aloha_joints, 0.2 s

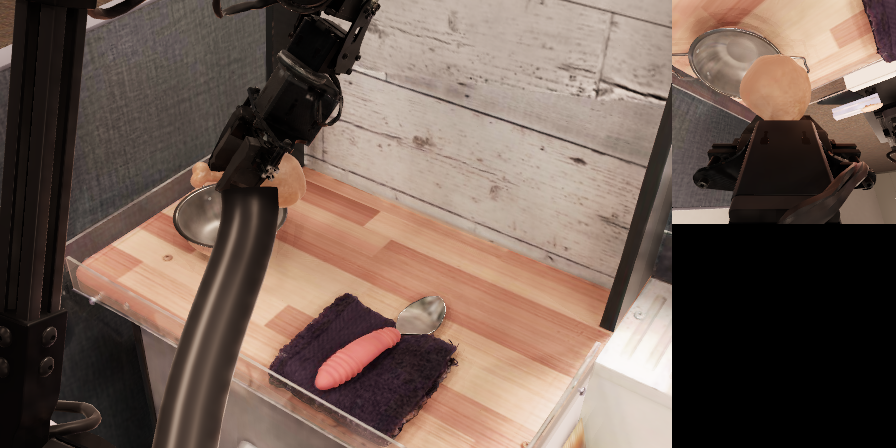R joints 12 24 4 24 90 41, 278 128 99, -50 31 -81, -57 -82 4, 25. Camera -101 -259 453, 64 48 -60, 61 -80 0
[0.214, 0.424, 0.077, 0.414, 1.572, 0.712, 0.50]

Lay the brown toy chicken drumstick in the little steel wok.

[0.258, 0.466, 0.032, 0.456, 1.578, 0.748, 0.37]
